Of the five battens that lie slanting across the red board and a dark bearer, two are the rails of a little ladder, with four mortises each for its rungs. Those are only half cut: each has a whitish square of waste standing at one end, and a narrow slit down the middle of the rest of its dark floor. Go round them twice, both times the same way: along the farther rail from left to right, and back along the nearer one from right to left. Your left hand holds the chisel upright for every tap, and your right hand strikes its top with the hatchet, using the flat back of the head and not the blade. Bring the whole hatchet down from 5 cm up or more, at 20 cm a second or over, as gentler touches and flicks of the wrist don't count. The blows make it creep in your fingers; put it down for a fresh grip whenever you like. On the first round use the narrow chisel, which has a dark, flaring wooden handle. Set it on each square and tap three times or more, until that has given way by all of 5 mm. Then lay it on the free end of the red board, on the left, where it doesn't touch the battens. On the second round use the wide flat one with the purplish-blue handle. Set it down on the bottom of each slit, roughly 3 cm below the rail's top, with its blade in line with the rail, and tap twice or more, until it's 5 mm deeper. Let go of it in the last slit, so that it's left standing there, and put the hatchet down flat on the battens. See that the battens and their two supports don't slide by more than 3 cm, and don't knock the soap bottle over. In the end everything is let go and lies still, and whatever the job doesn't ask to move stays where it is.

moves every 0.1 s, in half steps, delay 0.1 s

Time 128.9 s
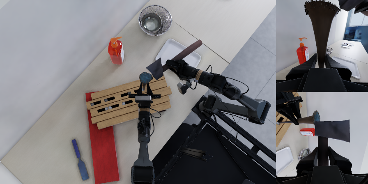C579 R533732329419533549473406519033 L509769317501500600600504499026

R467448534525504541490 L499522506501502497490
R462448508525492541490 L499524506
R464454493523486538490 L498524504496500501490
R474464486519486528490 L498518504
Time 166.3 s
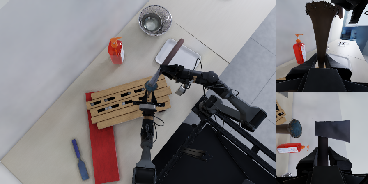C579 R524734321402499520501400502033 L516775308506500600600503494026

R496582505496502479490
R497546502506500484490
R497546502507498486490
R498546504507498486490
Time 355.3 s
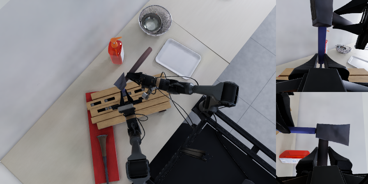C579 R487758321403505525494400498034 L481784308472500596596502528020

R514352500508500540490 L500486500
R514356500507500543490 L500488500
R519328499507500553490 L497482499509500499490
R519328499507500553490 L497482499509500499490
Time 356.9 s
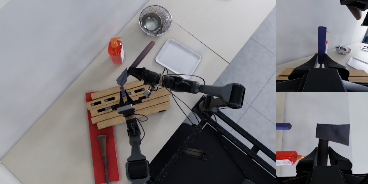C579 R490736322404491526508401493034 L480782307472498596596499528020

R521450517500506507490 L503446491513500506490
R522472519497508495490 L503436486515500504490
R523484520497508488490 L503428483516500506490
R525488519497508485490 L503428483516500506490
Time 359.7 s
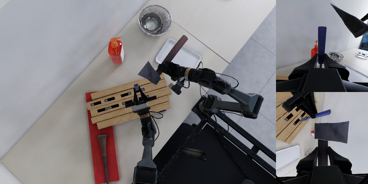C579 R527742326427559536446419522033 L499767309471490595596496528020

R480500506 L510526515494502502490
R482500505 L509524513494500502490
R484502506 L509524513
R488506503 L508518512
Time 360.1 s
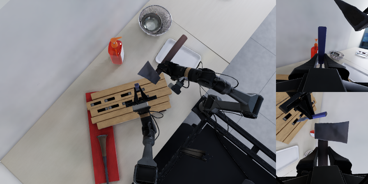C579 R526741326426557537447418521033 L500770310471492595596496528020

R494508502 L507512510
R497506499 L506508508
L506506508
L506506508
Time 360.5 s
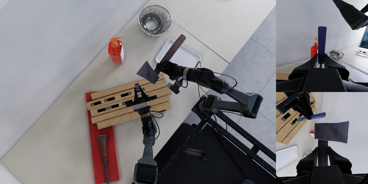C579 R525742327426557537447418520033 L500771310471493596596497529020

L506506508
L504506507
L502506503
L501504502
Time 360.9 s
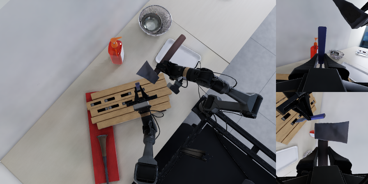C579 R525742327426557537447418520033 L500771311471493596596497528020

hold
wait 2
R491500504501500504490
R480498506504500509490
R457496512510498522490 L501504502498502501490
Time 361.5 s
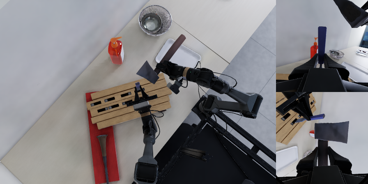C579 R525742327426556537448417520033 L500772311472493596596497528020

R441494516515496533490 L501508502
R435492517518496541490 L501518504497502502490
R435486515521496546490 L502524506494502502490
R447480507521494549490 L501530509494502502490
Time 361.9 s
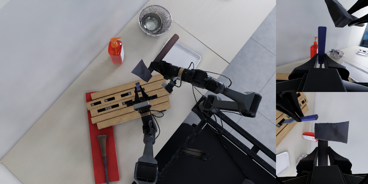C579 R516743329417541539462409514033 L501773311472494596596498528020

R455472501523494552490 L501532512494502502490
R469466494524494554490 L499532510494502502490
R481464489523494552490 L499530510
R491466489517496539490 L499518506
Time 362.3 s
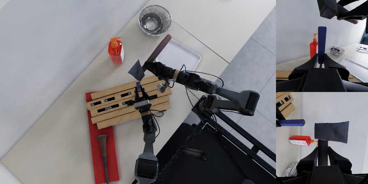C579 R509744330409516539485401505033 L501779313472498596596500528020

R499464488515496536490 L499512506498500501490
R504466485513496534490 L498510504
R508468483515496536490 L495512503498500501490
R509470482515496533490 L495510503
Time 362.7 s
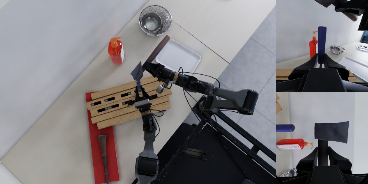C579 R508741328407497538503400499033 L501782314473500596596500527020

R513472484513496530490 L497508502
R513476487510496522490 L496506501
R508478490508498516490 L496504501
R504482492507498510490 L496504501
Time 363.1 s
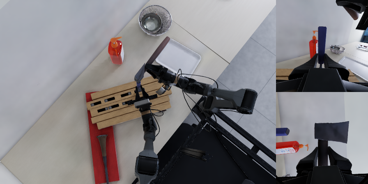C579 R509740327408484536515401495033 L501782314473500596596501527020

R504486495506500506490 L496504501
R504490495505500504490 L496504501
R502490496505500504490 L496504501
R503490498 L497504499
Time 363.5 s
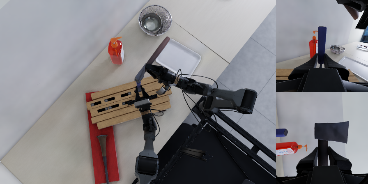C579 R509739326408482535517402494033 L501782314473500596596501527020

R503490498 L497504499
R502494499 L500504500
L500504500
hold
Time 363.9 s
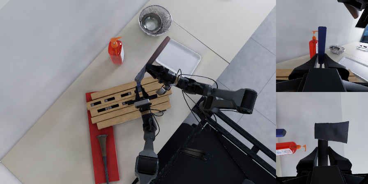C579 R509738326409480535519402492033 L502782314473499596596501527020

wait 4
R492556506495500489490
R481658511489500469490
R483704511485500460490
R488670508485500464490
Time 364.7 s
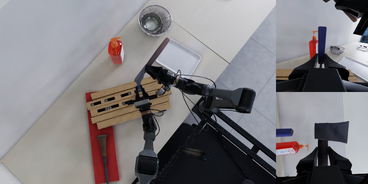C579 R508747326408484535514401493033 L501782314473499596596501527020

R496598505490500478490
R499544503500500486490 L499494498
R499544503499500484490 L499494498
R499544503499500484490 L500494500
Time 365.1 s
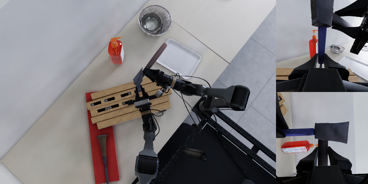C579 R508758327407492536508400499033 L501784314473500596596501527020

R499546503499500484490 L500494500
R499544503499500484490 L500494500
R499542503499500484490 L500494500
R499540503498502487490 L499496498
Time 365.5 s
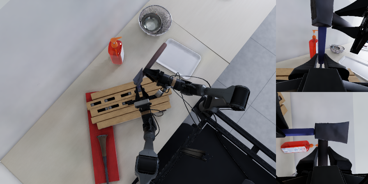C579 R508758327407491535508400498033 L501784314473500596596501527020

R499538503498502487490 L500496500
R500536500498502487490 L499496498
R500534500498502487490
R500534500498502487490
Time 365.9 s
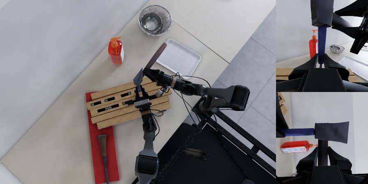C579 R508758327407491535509400498033 L501784314473500596596501527020

R501532502499500488490
R501530502499500488490
R501528502498500489490
R501528502498500489490
R501524502499500491490
R501524502499500491490
R501522502499500491490
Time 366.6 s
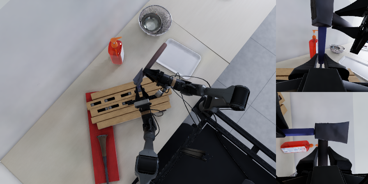C579 R508758327407491535509400498033 L501784314473500596596501527020

R500520500500500493490
R500518500500500493490
R498518501500500493490
R498516501500500493490
R498516501500500493490
R500518500500500493490
R501518502500500493490
R501518502500500493490
R498518501500502493490
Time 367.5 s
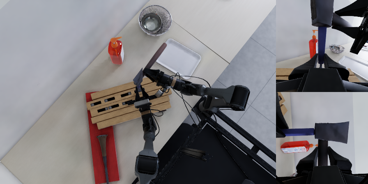C579 R508758327407491535509400498033 L501784314473500596596501527020

R498518501500502493490
R498516501500502493490
R501518502500500493490
R501518502500500493490
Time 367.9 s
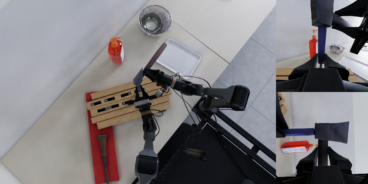C579 R508758326407491535509400498033 L501784314473500596596501527020

R500490500502502499490 L500504500
R500460500503502505490 L500510500
R503438498506502508490 L500510500
R505416497507500514490 L498508501
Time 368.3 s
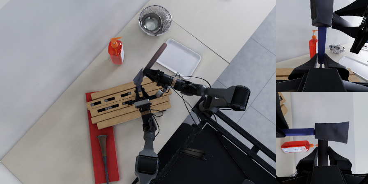C579 R508758326407492535507400497033 L502784314473500596596501527020

R506400498507500522490 L498508501
R508390497509500528490 L498508501
R508386497508500530490 L498508501
R509378496511500534490 L498508501
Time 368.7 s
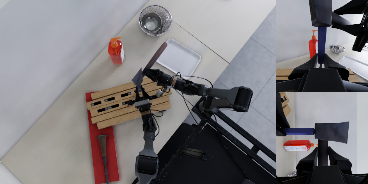C579 R508757326406498535502400497033 L502784314474500596596501526020

R514370496511500538490 L498506501
R514364496511500541490 L498506501
R516360494510500544490 L498506501
R516356494508500545490 L497506502
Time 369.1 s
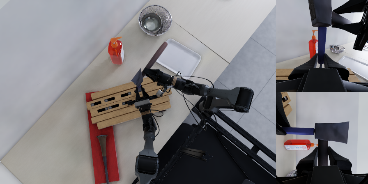C579 R508757326406499535499400496033 L502784314474499596596502526020

R516356494508500545490 L497506502
R516352494508500548490 L497504502
R516352494509500549490 L497504502
R516354494507500550490 L498504501
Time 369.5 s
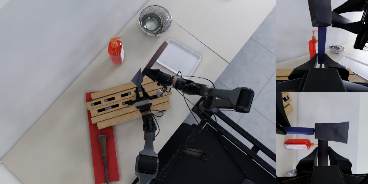C579 R508757326406501535497400495033 L502784314474499596596502526020

R516354494507498550490 L498504501
R516354494507498550490 L498504501
R516354494506500552490
R516354494506500552490
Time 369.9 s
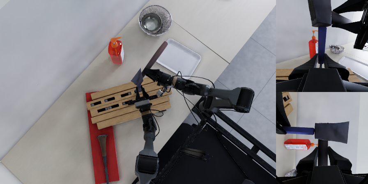C579 R508757326406501535497400495033 L502784314474499596596502526020

R517354493507498550490
R516352492507498550490
R513366491507498546490 L506502501
R512388492506498542490 L506502501
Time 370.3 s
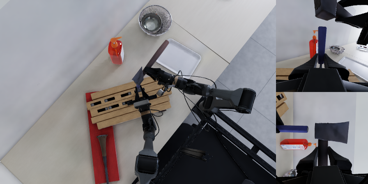C579 R509751327407496536502400494033 L501784314473499596596499527020

R509404492506498537490 L506502501
R509410492505498535490 L506502501
R509410492505498535490 L503502501
R509410492506496534490
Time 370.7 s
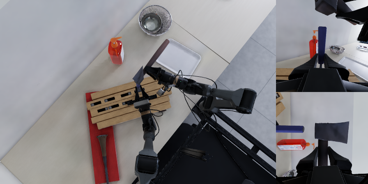C579 R509749327407494536504400494033 L501784314473499596596500527020

R509416492506496534490
R511426491506498530490
R509446492507498522490
R507468496506500513490
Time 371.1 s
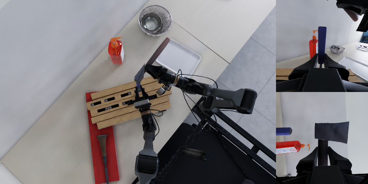C579 R509741326408484536515401494033 L501784314473499596596500527020

R502488496503500505490
hold
R497506499
R498506501
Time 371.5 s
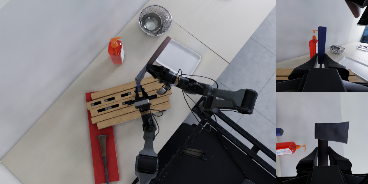C579 R510737326409479535519402492033 L501784314473499596596500527020

R499506503
R499504503
R498504501
R498504501
R500504500
R500504500
R498504501
R489560505495500489490
R478662510488500467490
R479708509484500458490
R489668505487500466490
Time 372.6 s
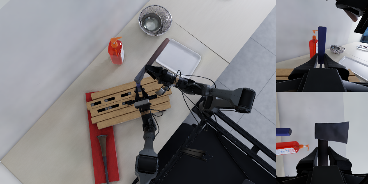C579 R508748327408485536513401494033 L501784314473499596596500527020

R497592499491498479490
R501540497502498489490
R499540496503498486490
R499540496503498486490
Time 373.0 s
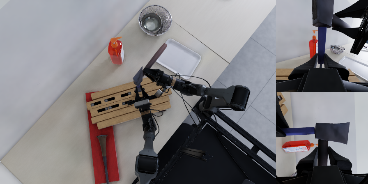C579 R508759327407493537507400500034 L501784314473499596596500527020

R499540496503498486490
R499540496501498487490
R499538496501498487490
R498536497500500486490
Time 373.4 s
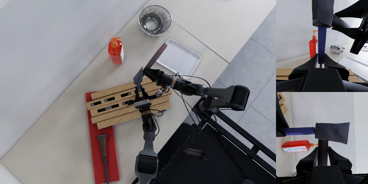C579 R508759327407492536508400499034 L501784314473499596596501527020

R499534498498500487490
R499534498498500487490
R500532500499500488490
R500530500499500488490
R500528500499500488490
R499528498499500488490
R500526500499500488490
R500526500501500490490
R500522500499500491490
R500520500499500491490
R500520500500500493490
R500520500500500493490
R500518500500500493490
R500518500500500493490
R500518500500500493490
R499518498500500493490
R499518498500500493490
R500518500500500493490
R500518500500500493490
R500518500500500493490
R500518500500500493490
R500500500501500497490
R500482500503500501490
R502454499504500507490
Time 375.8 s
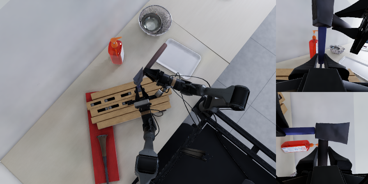C579 R508758327407492536508400498034 L501784314473499596596501527020

R502426496506500513490 L500498500
R505402497506500520490
R508380494507500529490 L500492500503500501490
R512354492508498538490 L499486498
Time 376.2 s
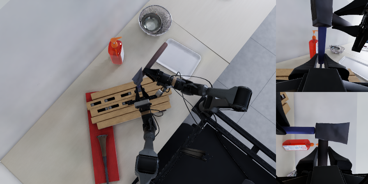C579 R508758327407497536502400496034 L502784314473499596596501527020

R517330489510498547490 L499482498506500501490
R516334492507498550490 L499482498
R518340491505498554490 L499482498
R518342491505496557490 L499482498
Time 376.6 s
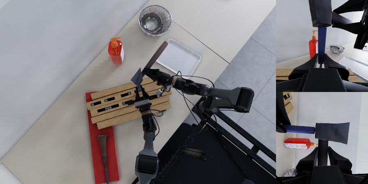C579 R508757327407501536496400493034 L502784314473499596596501527020

R516342492503496558490 L499484498
R517342493502498557490 L497482499
R517342493502498557490 L497484499
R517348493502498557490 L497484499
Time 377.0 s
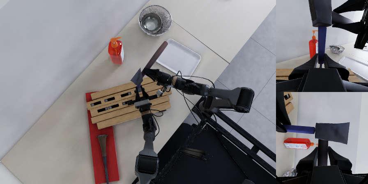C579 R508756326406501535496400492034 L502784314473499596596501527020

R516354494503498555490 L499484498
R519346492506498556490 L501474497508500502490
R523348487508496552490 L502464496510500501490
R524356486511496548490 L502460496511500502490
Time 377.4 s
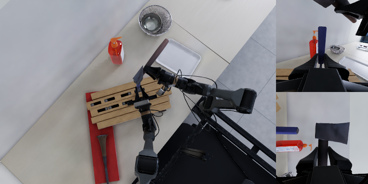C579 R508743326407489535509401492034 L501783314473499596596501527020

R525358483508496545490 L503454493513500501490
R524356479509496542490 L501450490513500501490
R523376480508496538490 L502456492512500499490
R521394481503496522490 L501448490513500501490
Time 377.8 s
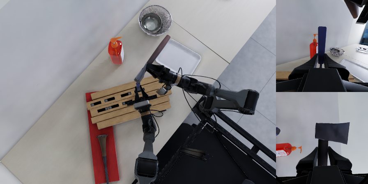C579 R509728324408476532521403489034 L501778313473495596596499527020

R517408482497496507490 L501442487514500500490
R517426479491496489490 L502438484514500500490
R519438475489494481490 L502436484514500500490
R528452474488494475490 L501450487513500501490
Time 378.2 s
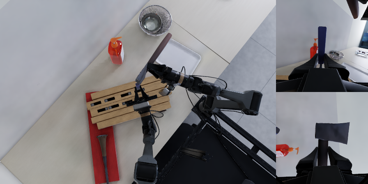C579 R510720320406484531514401492034 L500770311473490596596497527020

R534462472487496473490 L502466492510500501490
R533486478488496475490 L502480496506500501490
R527504482488498475490 L503486498
R519526489489498476490 L503488498
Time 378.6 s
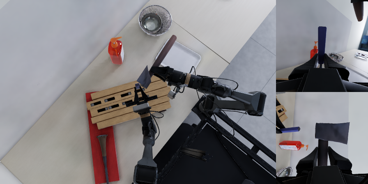C579 R516722316405511529488401500034 L500766310472487595596496527020

R512542492488500475490 L503490498
R509540496490500478490 L502492499
R509534496489500481490 L503490501
R503510498494500492490 L507492493
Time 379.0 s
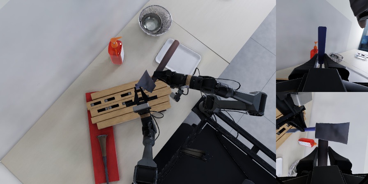C579 R521735315411537527464407507034 L500766309472487595596496527020

R496490498497500502490 L511494488
R489470502499502513490 L522498468501502497490
R485460503501502519490 L530504458
R483456504502502521490 L525506462498500497490
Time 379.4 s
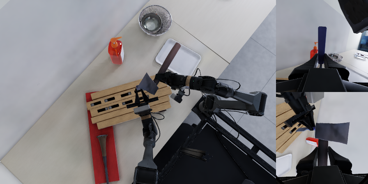C579 R523741314416547526454412510034 L502765307473486595596496527020

R481458503502500521490 L519512468496498498490
R482458502502500521490 L514514474496498498490
R482456502502500521490 L513516477496498498490
R482460502502500521490 L510512483
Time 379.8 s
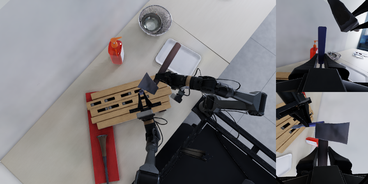C579 R523740314415546526455411510034 L505767301473489596596496527020

R485466503501500516490 L507514493497500499490
R488476501501500512490 L503516498496500501490
R493488500500500507490 L503518501
R494498502 L504522502496500501490
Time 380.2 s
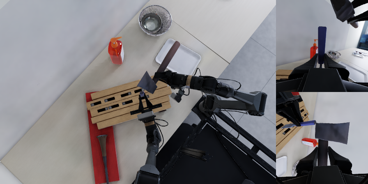C579 R521735314412539527462408509034 L506768300473490596596496527020

R497504502 L505522504
R498508501 L505524504496500501490
R498508501 L506526506493500500490
R501506502 L505522504
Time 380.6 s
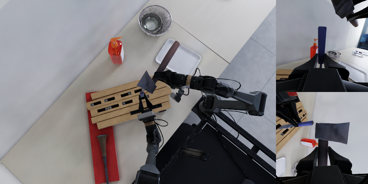C579 R521734314411538527463407510034 L506769300473490596596496527020

R501506502 L505520504
R501506502 L505520504
L505520504
L505520504
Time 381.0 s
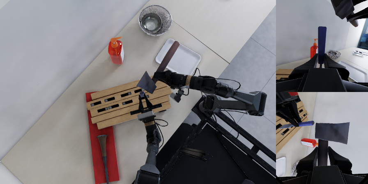C579 R521735314412539526463408509034 L506769300473491596596496527020

L505518504
L504512502
L503506501
hold
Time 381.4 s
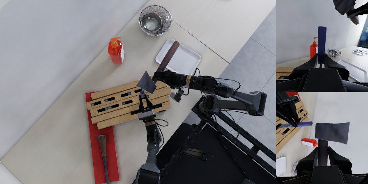C579 R521735314412539527462408509034 L507772300473493596596497527020

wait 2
R491498501502500506490
R483500504502500511490
R468500507507498524490 L499504503501500502490
R460502508511498534490 L499506503
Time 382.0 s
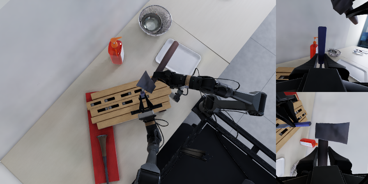C579 R519735315410535527466406508034 L507772300473493596596497527020

R460504508513498542490 L501514504
R464502507515498548490 L500516507501498504490
R479498502516498549490 L501520509499500503490
R492490498516498549490 L502520511498500504490
